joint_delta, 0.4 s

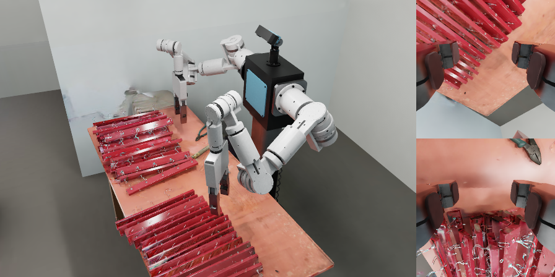R joints 157 -52 51 100 -105 127 -133, 354 -439 106, 1 1 -100, 1 100 1, 101. L joints -148 -74 113 -107 -70 148 -22, 436 430 204, -9 -2 -100, -68 -73 8, 102. Camera 871 1474 1298, -28 -78 -56, -94 34 0

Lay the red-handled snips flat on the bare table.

R492488507504508497552500 L499497502500500499497500
